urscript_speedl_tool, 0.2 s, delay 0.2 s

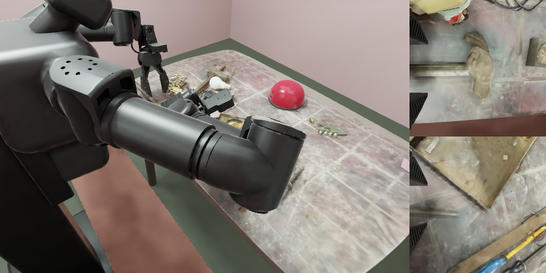R 35 629 564, 35 93 13, 35 0 -94, 47. L -203 638 949, 14 94 -32, -81 -8 -58, 61. Camera 707, 0 68 73, 100 0 0

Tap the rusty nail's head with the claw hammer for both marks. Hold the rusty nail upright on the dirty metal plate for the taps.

speedl(in_tool([-0.003, 0.005, 0.007, 0.00, -0.01, 0.02]), a=5) # right
rq_move(150) # right
speedl(in_tool([0.000, 0.000, 0.000, 0.00, 0.00, 0.00]), a=5) # left
rq_move(113) # left
